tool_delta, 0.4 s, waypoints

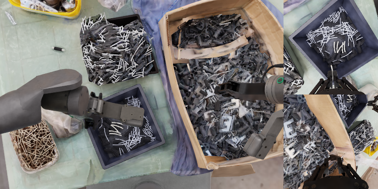R 186 880 141, -56 82 13, -80 -58 18, 19. L -105 973 99, 17 99 -2, -18 1 -98, 2. Camera 1059, 0 99 15, 100 0 0

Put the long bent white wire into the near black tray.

R500500500500500500501 L528509550500501500498
